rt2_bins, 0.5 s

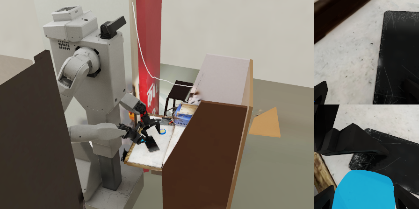R 258 15 37, 29 62 -73, 89 -46 -4, 68. L 329 93 24, 64 -43 -64, -62 -78 -9, 88. Camera 912 -1376 1370, -29 77 -56, 93 36 0

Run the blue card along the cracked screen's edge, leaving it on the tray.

0 132 127 118 128 128 127 95 128 128 128 128 128 128 0
